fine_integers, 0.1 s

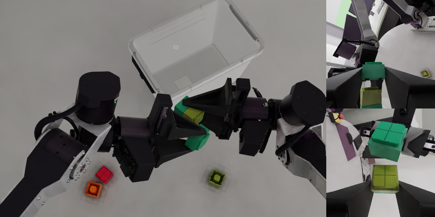R 314 -45 331, 10 99 6, 18 -8 98, 31. L 252 -54 346, 1 -95 -33, -40 30 -87, 31. Camera 49 11 946, 40 -2 -92, -5 -100 0
31416,-4527,33083,-3020,-20866,-22402,3119,25154,-5392,34630,4892,-23381,16691,3129

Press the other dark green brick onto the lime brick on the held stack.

31419,-4526,33079,-3002,-20870,-22418,0,26790,-6425,33960,4894,-23375,16728,0
